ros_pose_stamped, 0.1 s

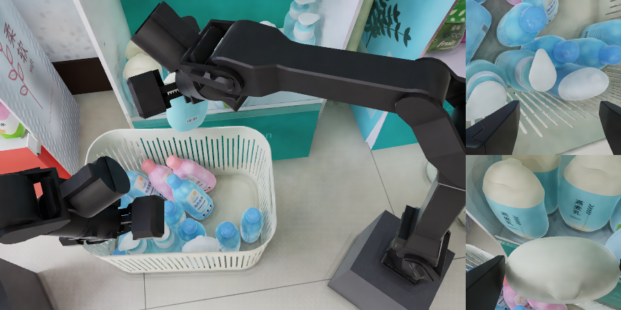R 299 -26 375, 60 26 -75, 34 -94 -5, 68. L 99 76 243, 13 -43 -89, -13 -90 41, 51. Camera -112 -63 887, 46 -5 -89, -11 -99 0
right_pose: {position: {x: 0.2991, y: -0.0258, z: 0.3752}, orientation: {x: -0.924, y: -0.151, z: -0.341, w: 0.085}}
right_gripper: {position: 0.0685}
left_pose: {position: {x: 0.0988, y: 0.0756, z: 0.2428}, orientation: {x: 0.972, y: -0.048, z: 0.079, w: 0.217}}
left_gripper: {position: 0.0506}

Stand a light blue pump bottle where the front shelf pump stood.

right_pose: {position: {x: 0.2990, y: -0.0256, z: 0.3750}, orientation: {x: -0.924, y: -0.151, z: -0.341, w: 0.085}}
right_gripper: {position: 0.0577}
left_pose: {position: {x: 0.0990, y: 0.0780, z: 0.2414}, orientation: {x: 0.972, y: -0.047, z: 0.078, w: 0.215}}
